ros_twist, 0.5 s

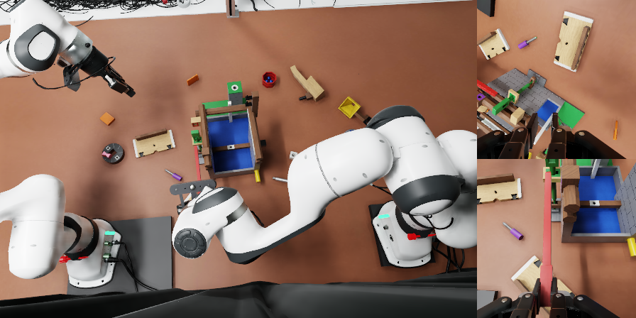R 80 140 175, 48 3 -88, 8 -100 1, 15. L 427 350 272, -20 -50 -84, 82 39 -42, 21. Camera -165 28 1171, 35 -1 -94, -6 -100 -1

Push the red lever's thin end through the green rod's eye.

right_twist: {linear: {x: 0.017, y: -0.007, z: -0.009}, angular: {x: 0.00, y: 0.00, z: 0.00}}
right_gripper: {position: 0.000}
left_twist: {linear: {x: 0.000, y: 0.000, z: 0.000}, angular: {x: 0.00, y: 0.00, z: 0.00}}
left_gripper: {position: 0.021}
